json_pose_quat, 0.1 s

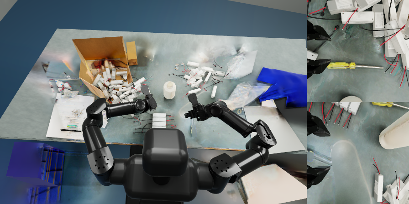R 389 -223 107, 24 11 -96, 39 -92 0, 69. L 441 81 71, 19 8 -98, 42 -91 1, 43. Camera 37 37 1213, 36 1 -93, 5 -100 1
{"right": {"position": [0.389, -0.223, 0.107], "rotation": [0.029, -0.971, -0.197, -0.131], "gripper": 0.069}, "left": {"position": [0.441, 0.081, 0.071], "rotation": [0.017, -0.971, -0.215, -0.100], "gripper": 0.043}}

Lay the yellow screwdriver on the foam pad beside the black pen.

{"right": {"position": [0.387, -0.229, 0.109], "rotation": [0.028, -0.971, -0.199, -0.131], "gripper": 0.070}, "left": {"position": [0.450, 0.067, 0.068], "rotation": [0.020, -0.972, -0.211, -0.103], "gripper": 0.044}}
